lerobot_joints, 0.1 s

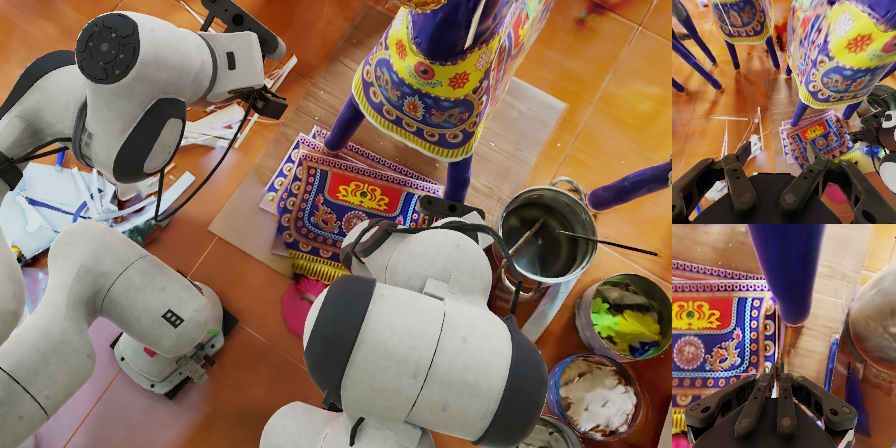R joints 9 12 9 -160 23 182 -29, 403 -99 25, 18 7 -98, 39 -92 0, 9. L joints 4 -65 5 -162 2 125 9, 349 250 397, 49 0 -87, -4 -100 -3, 88. Camera 65 -127 1190, 22 18 -96, 62 -78 0
{"right_j1.pos": 9.2, "right_j2.pos": 11.7, "right_j3.pos": 8.7, "right_j4.pos": -160.0, "right_j5.pos": 23.0, "right_j6.pos": 181.9, "right_j7.pos": -28.6, "right_grip.pos": 10, "left_j1.pos": 3.8, "left_j2.pos": -65.3, "left_j3.pos": 5.0, "left_j4.pos": -162.5, "left_j5.pos": 2.0, "left_j6.pos": 125.4, "left_j7.pos": 8.7, "left_grip.pos": 100}

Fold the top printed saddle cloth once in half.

{"right_j1.pos": 9.8, "right_j2.pos": 10.8, "right_j3.pos": 8.2, "right_j4.pos": -160.5, "right_j5.pos": 23.0, "right_j6.pos": 180.9, "right_j7.pos": -28.5, "right_grip.pos": 0, "left_j1.pos": 3.8, "left_j2.pos": -65.3, "left_j3.pos": 5.0, "left_j4.pos": -162.5, "left_j5.pos": 2.0, "left_j6.pos": 125.4, "left_j7.pos": 8.7, "left_grip.pos": 100}
